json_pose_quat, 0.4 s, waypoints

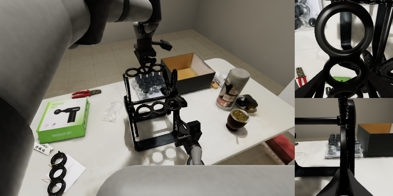R 422 -73 159, 96 28 0, 28 -96 0, 9. L 590 73 318, -2 0 -100, -96 -29 2, 55. Base. Camera 61 60 679, 70 0 -72, 0 -100 0
{"right": {"position": [0.422, -0.073, 0.159], "rotation": [0.098, -0.702, -0.098, -0.699], "gripper": 0.009}, "left": {"position": [0.590, 0.073, 0.318], "rotation": [0.008, 0.802, -0.597, -0.007], "gripper": 0.055}, "base": [0.000, 0.000, 0.000]}

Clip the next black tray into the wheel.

{"right": {"rotation": [0.098, -0.701, -0.099, -0.699], "gripper": 0.000}, "left": {"position": [0.590, 0.073, 0.304], "rotation": [0.009, 0.799, -0.601, -0.006], "gripper": 0.014}}
